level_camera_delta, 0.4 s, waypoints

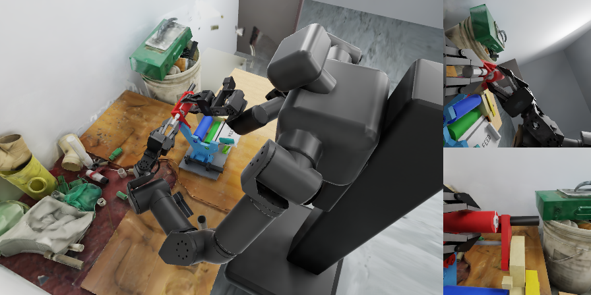R -135 764 741, -85 40 34, 37 92 -15, 36. L -181 766 648, 37 -1 93, 87 36 -34, 19. Camera 1028, 0 82 58, 100 0 0

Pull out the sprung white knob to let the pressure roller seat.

R494502502500499499464 L500500500500500500481
